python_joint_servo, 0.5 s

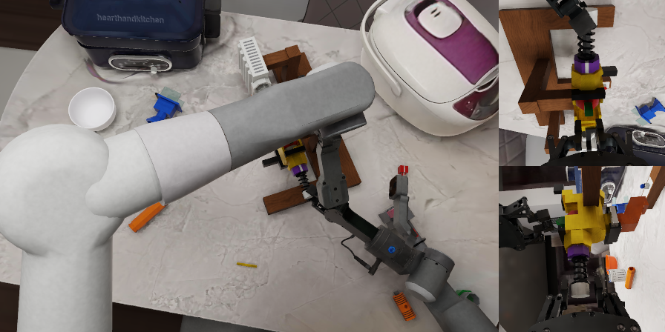R joints 0 61 -32 -111 136 26 16, 383 -65 183, 46 89 2, -2 4 -100, 33. L joints -123 -3 122 -68 -29 -4 -76, 486 -3 241, 22 14 -97, -49 87 1, 18. Camera 178 29 949, 30 5 -95, 16 -99 0
right.servo_j([0.001, 1.056, -0.553, -1.946, 2.382, 0.456, 0.283])
right.gripper.move(0.033)
left.servo_j([-2.153, -0.055, 2.127, -1.191, -0.503, -0.064, -1.321])
left.gripper.move(0.018)

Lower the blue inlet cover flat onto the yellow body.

right.servo_j([0.001, 1.054, -0.554, -1.945, 2.381, 0.466, 0.288])
right.gripper.move(0.035)
